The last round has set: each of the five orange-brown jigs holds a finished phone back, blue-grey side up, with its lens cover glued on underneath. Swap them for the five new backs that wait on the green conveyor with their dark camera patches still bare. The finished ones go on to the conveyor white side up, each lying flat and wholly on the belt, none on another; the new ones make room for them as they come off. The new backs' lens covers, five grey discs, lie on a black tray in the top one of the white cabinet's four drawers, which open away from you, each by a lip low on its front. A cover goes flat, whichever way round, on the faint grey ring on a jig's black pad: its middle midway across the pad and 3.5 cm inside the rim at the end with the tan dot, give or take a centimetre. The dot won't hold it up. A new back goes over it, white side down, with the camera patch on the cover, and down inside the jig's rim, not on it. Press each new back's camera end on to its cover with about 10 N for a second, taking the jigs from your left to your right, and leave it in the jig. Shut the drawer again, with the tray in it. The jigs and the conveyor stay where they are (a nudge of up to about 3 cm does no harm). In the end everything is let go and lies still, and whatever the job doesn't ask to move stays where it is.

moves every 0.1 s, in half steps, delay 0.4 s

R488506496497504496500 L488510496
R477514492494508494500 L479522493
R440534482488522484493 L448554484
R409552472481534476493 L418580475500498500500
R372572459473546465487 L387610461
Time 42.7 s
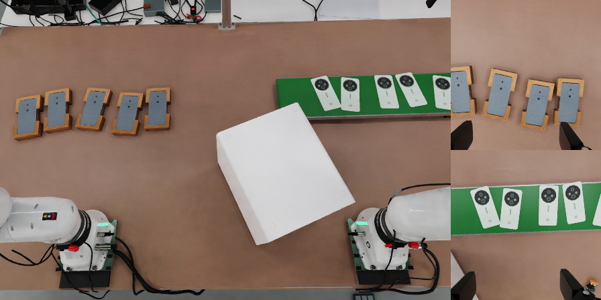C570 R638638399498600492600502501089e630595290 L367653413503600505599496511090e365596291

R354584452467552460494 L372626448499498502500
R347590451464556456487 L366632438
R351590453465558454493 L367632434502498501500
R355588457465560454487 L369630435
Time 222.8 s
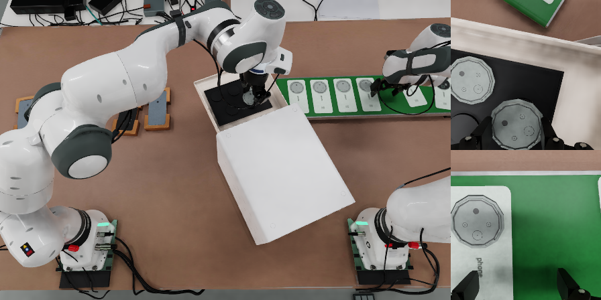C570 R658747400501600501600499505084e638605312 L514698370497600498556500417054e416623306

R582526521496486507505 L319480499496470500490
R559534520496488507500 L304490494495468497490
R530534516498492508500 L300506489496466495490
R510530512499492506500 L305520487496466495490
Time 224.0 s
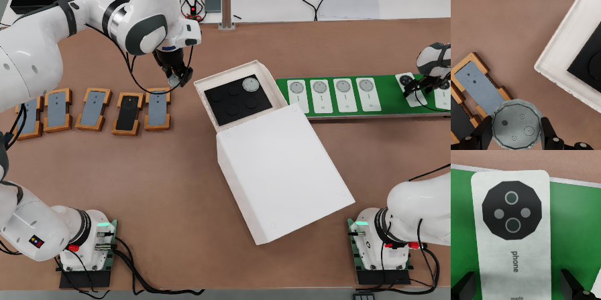C570 R691751403502600499598498517089e650613319 L449691381495600499583504445054e382597289

R496508503 L378620533500464491490
R497510501 L380622538499464493490
R497510501 L382626544499464493490
R499508502 L383630546498464495490
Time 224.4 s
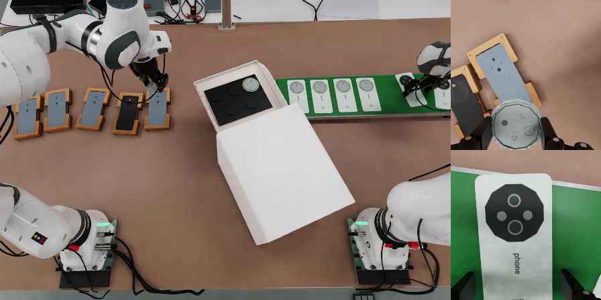C570 R691751404501600500598499519089e650613319 L426709386496600499592503460054e377596289

R499506502 L394628546498468495490
R499504502 L404624544500470496490
L432612539500478496490
L452602531500484496490
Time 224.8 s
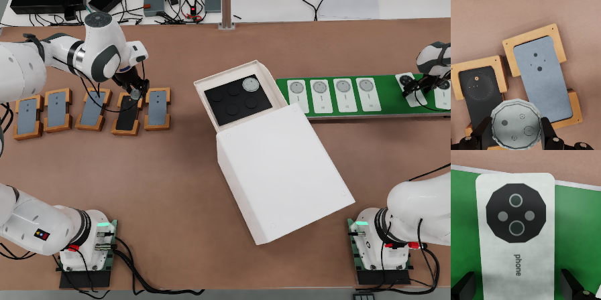C570 R690752404500600500598500519089e651613319 L405727391497600500597502477054e375598294

L479574523498492495490
L496550520500496496490
L506526519
L510510519
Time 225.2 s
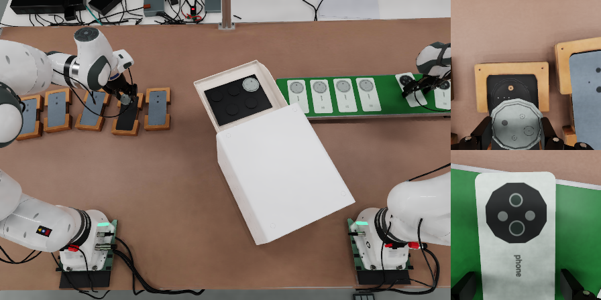C570 R690753404500600500598500519089e651613320 L390743395498600500600502491054e375602304

L509504518
L509504516
L509504516
L509506514
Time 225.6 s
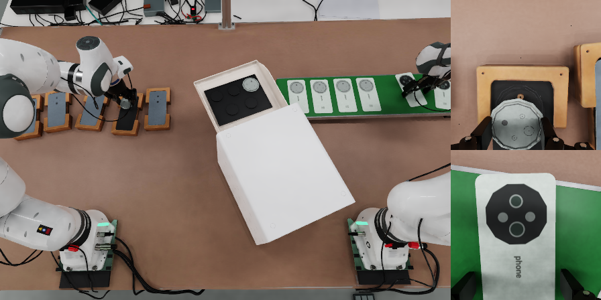C570 R690753404500600500598500519089e651613320 L386752396498600500600502494054e376606311

L506510510
L504512505
L502512501
L503510499
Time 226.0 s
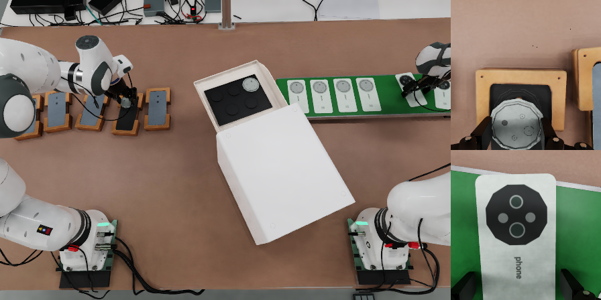C570 R690753404500600500598500519089e651614320 L386752397499600500600501495054e376606311

L503506499
L503506499
hold
hold
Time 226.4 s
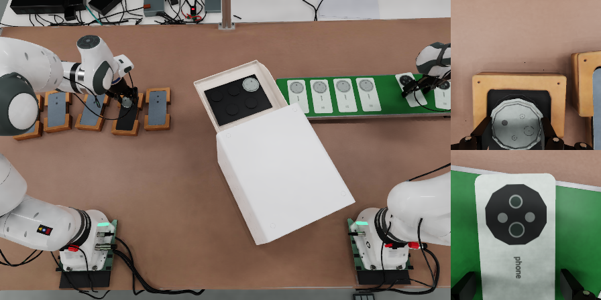C570 R690753404500600500598500519089e651614320 L387754398499600500600501495054e377607313

hold
hold
hold
hold
